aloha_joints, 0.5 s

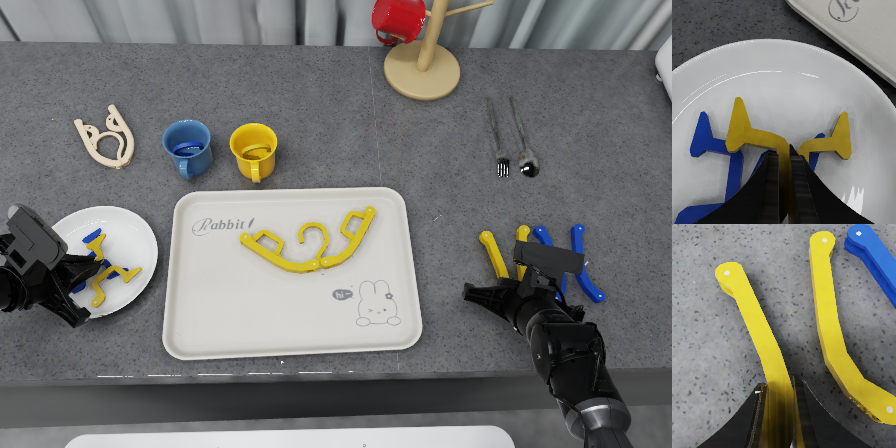R joints -3 60 -27 -6 23 16, 265 -331 31, 62 -11 -77, -23 -97 -4, 12. L joints 26 83 -43 -61 55 109, 306 290 47, 53 -45 -72, -69 -72 -6, 7. Camera 12 -16 745, 45 -7 -89, -5 -100 6
[0.461, 1.440, -0.743, -1.060, 0.956, 1.906, 0.07, -0.052, 1.048, -0.477, -0.103, 0.394, 0.282, 0.12]

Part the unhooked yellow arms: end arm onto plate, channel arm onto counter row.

[0.456, 1.510, -0.750, -1.079, 0.980, 1.916, 0.00, -0.049, 1.100, -0.436, -0.207, 0.262, 0.352, 0.00]
